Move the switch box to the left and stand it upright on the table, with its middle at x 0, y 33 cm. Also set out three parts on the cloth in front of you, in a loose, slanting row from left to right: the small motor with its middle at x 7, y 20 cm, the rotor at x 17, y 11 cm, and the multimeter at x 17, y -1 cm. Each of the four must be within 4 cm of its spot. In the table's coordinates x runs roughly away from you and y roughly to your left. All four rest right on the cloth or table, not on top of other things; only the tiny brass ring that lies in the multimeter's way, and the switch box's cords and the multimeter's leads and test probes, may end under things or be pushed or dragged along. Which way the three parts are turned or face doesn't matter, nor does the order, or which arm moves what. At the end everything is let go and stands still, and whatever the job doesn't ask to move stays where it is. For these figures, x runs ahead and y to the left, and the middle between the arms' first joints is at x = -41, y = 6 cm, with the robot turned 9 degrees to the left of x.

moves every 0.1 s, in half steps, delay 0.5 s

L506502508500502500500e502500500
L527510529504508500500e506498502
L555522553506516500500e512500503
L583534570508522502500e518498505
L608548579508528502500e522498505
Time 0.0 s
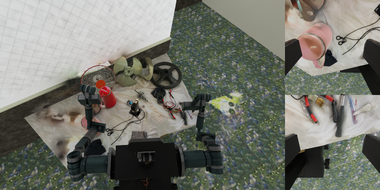C561 R600818386498600503600502503080e611804322 L397782381497600500600503506080e399782338

L630562580508532500500e526496505
L645574573508532498500e528496505
L655584560506532496500e530496503
L658592544506530496500e532496504
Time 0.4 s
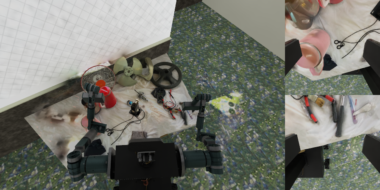C561 R600818386498600503600502503080e611804322 L405785389497600503600503497080e400782338

L651594529506528496500e530496503
L637592517504526496500e528496501
L616582506504520496500e526496501
L592570499504516496500e522498499
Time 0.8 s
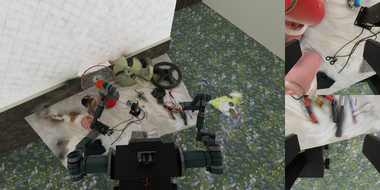C561 R600818386498600503600502503080e611804322 L437802407500599511596503472080e406781339

L568552495502512496500e516498499
L540530498500506498500e512498501
L514508501e506498500
L506498500
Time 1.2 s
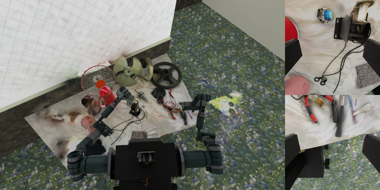C561 R600818386498600503600502503080e611804322 L466822412505599514589502455080e411780340

L504496500
L502496502
L502496502
L504496502
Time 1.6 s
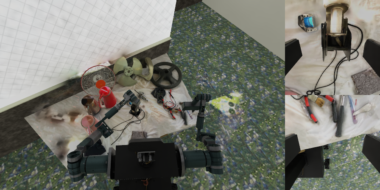C561 R600818386498600503600502503080e611804322 L475830411507599514587501450080e414780339

L504496502
L502496502
L504496502
L504498500
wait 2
L502496502
L502496502
hold
L504510500
L508522500
L506520500
L504518500e484492509
L504518500e479488511
L498518504
L502514502
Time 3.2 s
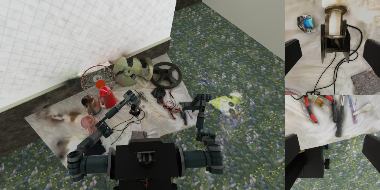C561 R600818386498600503600502503080e611804322 L476832411508599515586501450080e414780340

L502514502
L502514502
L502512500
L502510500
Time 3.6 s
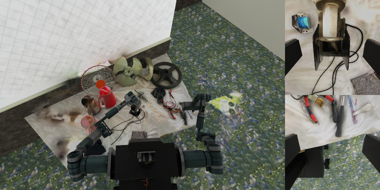C561 R600818386498600503600502503080e611804322 L477836411508599514586500450080e413779340

L502508500e492496504
L502508502e492494506
L498508502
L500504502
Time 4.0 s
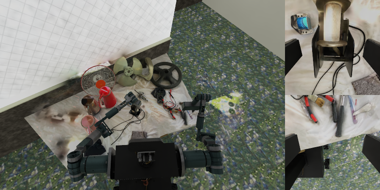C561 R600818386498600503600502503080e611804322 L477838411508599515587500450080e413779340

L502506502
L500506500
L500504500
L502504500
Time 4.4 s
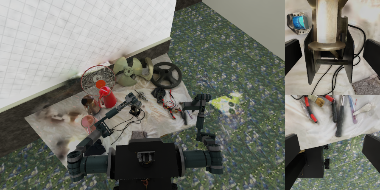C561 R600818386498600503600502503080e611804322 L478841411508599514586500450080e412779340

L502504502
L500504502
L500504500
L502504500
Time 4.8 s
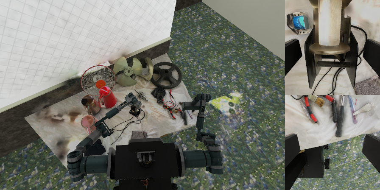C561 R600818386498600503600502503080e611804322 L478842411508599514587500450080e412779340

L502504500
L500504502
L500504502
L502504500
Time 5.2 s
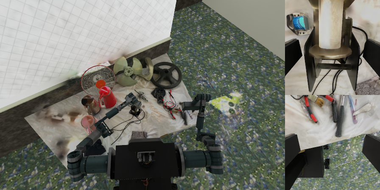C561 R600818386498600503600502503080e611804322 L478842412508599514587500450080e413779340

L502504500
hold
hold
hold
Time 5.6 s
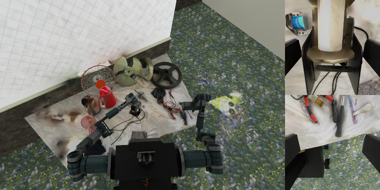C561 R600818386498600503600502503080e611804322 L477844412508599514587500450080e413779340

hold
L500500500500500500493
L500500500502500500493
L500500500502500500487
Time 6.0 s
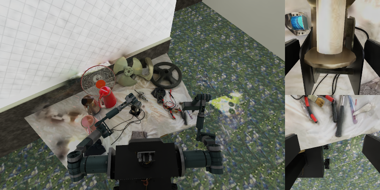C561 R600818386498600503600502503080e611804322 L478844412508599514587500450080e413779340

L502498500500500500487
L500500500500500500487
L500500500500500500487
L500500500500500500487
L500500500500500500487
L500500500500500500487
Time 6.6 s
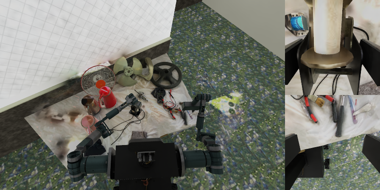C561 R600818386498600503600502503080e611804322 L478844412508599515587501450062e413780340

L500500500500500500493
L500498500500500500493
L500488500500500500493
L500476500
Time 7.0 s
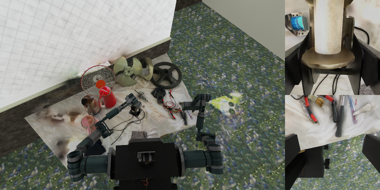C561 R600818386498600503600502503080e611804322 L478844412508599515587501450049e413780340

L500472500
L502470502
L502480502
L502490502
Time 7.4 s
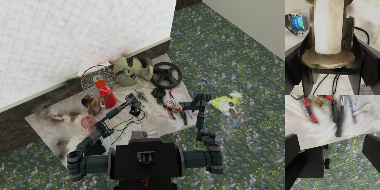C561 R600818386498600503600502503080e611804322 L478844412507599515587501450049e413780340

hold
hold
hold
hold
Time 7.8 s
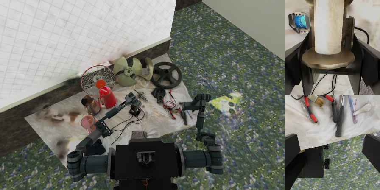C561 R600818386498600503600502503080e611804322 L477839411507599514586501450049e412779341

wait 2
L498502496500498500490e498504498
L495504488498490500490e498514490
L487506477498480500490e499528480
L481506469498468498490e497542470
L474508461498460498490e498550462
L462506454498452500490e498556454
L452506450498444500490e499558446
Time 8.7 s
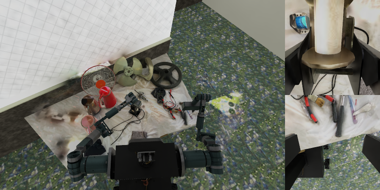C561 R600818386498600503600502503080e611804322 L477839410507599514588501453049e412781339

L443506447500438498490e497558440
L435504445500436498490e495556436
L431504441500434500490e497552436
L429502442500436500490e499546438
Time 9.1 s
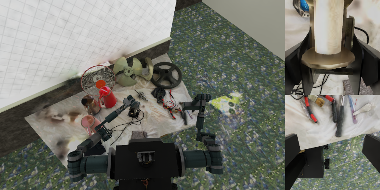C561 R600818386498600503600502503080e611804322 L472840404503599515597501476049e412788333

L433502447500442500490e499538442
L440502451500450500490e498530450
L454502460500464500490e498522462
L473502477500480500490e497514476
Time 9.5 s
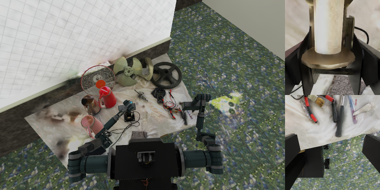C561 R600818386498600503600502503080e611804322 L457840391494599515595501530049e411800320

L490502492500492500490e498504492
hold
hold
hold
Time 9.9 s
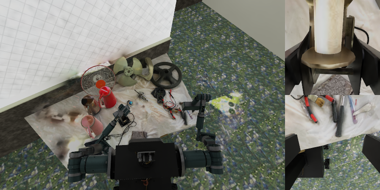C561 R600818386498600503600502503080e611804322 L445840382489599512580502560049e411806311

hold
L500504498
L500508500
L500510500
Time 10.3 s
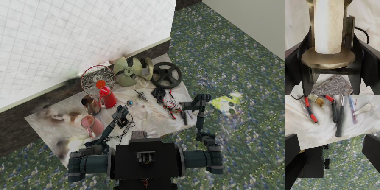C561 R600818386498600503600502503080e611804322 L443840380488599512576502565049e410808309

L500508500e471496513
L500506500e465494514
L496504502
L498504500
L500506500
L500506500e480496509
L498506500e477494511
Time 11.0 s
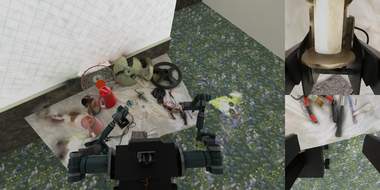C561 R600818386498600503600502503080e611804322 L443842380488599511576501565049e408808309

L496504502
hold
L500504500
L500506500
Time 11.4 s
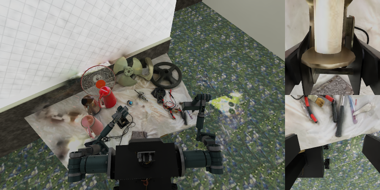C561 R600818386498600503600502503080e611804322 L444843380488599511576501565049e406807310

L500506500e484496507
L500506498e482494509
L498504500
hold
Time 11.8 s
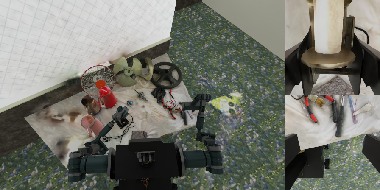C561 R600818386498600503600502503080e611804322 L443844380488599512576502565049e403807311

hold
hold
hold
hold
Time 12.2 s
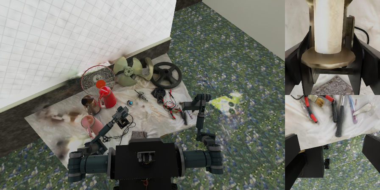C561 R600818386498600503600502503080e611804322 L443844380488599512576501565049e401806312

L500498500500500500531
L500496500500500500531
L500486500500500500516
L500474500
L500470502
L500470502
L500474500e491488518
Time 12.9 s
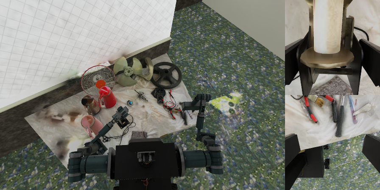C561 R600818386498600503600502503080e611804322 L443844380488599512576501565071e401806312

L502474500e491488520
L498472502
L500470502
L502470500
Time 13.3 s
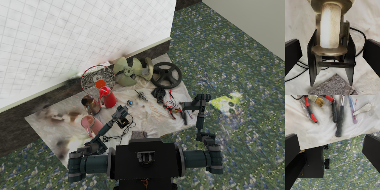C561 R600818386498600503600502503080e611804322 L443839381488599512575501566079e401805314

L502472500
L500486500
hold
hold
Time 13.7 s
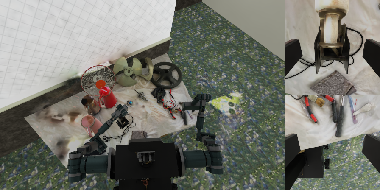C561 R600818386498600503600502503080e611804322 L443833381488599512575501566079e401803317

hold
L511478519500512500500e509486518
L530438548500534498500e524462549
L533426554502536496500e525456553
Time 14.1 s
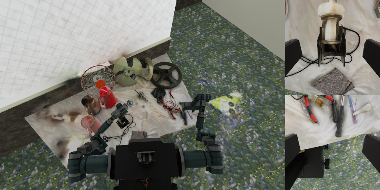C561 R600818386498600503600502503080e611804322 L443830381488598512576501566079e402801319

L517458529502516498500e515476527
L504490506
hold
hold
hold
